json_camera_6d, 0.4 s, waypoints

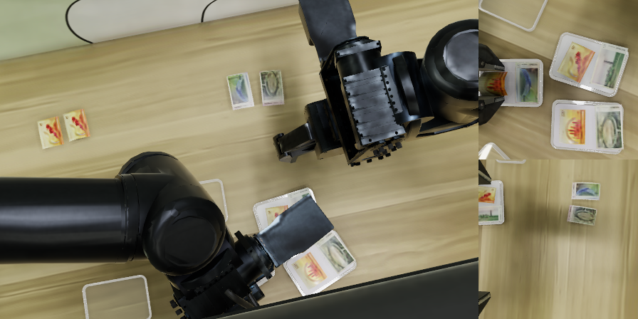R 114 -20 811, 0 18 98, 97 -25 5, 107. L -15 155 860, 0 18 98, 57 81 -15, 29. Camera 897, 0 -18 -98
{"right": {"position": [0.114, -0.020, 0.811], "rotation": [-0.253, -0.952, 0.175, 0.967, -0.249, 0.045], "gripper": 0.107}, "left": {"position": [-0.015, 0.155, 0.860], "rotation": [0.821, -0.562, 0.103, 0.571, 0.807, -0.151], "gripper": 0.029}}

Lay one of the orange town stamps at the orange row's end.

{"right": {"position": [0.114, -0.020, 0.811], "rotation": [-0.254, -0.951, 0.174, 0.967, -0.250, 0.044], "gripper": 0.107}, "left": {"position": [-0.016, 0.147, 0.840], "rotation": [0.823, -0.560, 0.093, 0.568, 0.809, -0.149], "gripper": 0.028}}
